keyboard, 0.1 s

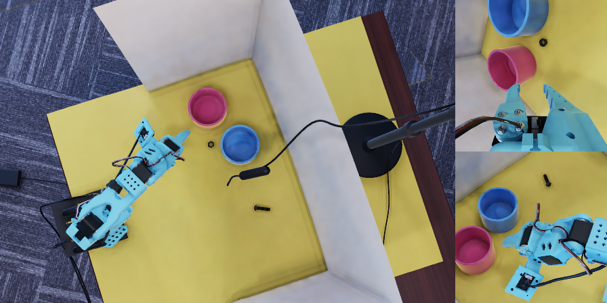R -95 1406 116, 38 82 43, -50 57 -65, 29. Camera 1494, 0 100 7, 100 0 0

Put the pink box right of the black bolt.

> d1 w6 k1 q4 l2 x1
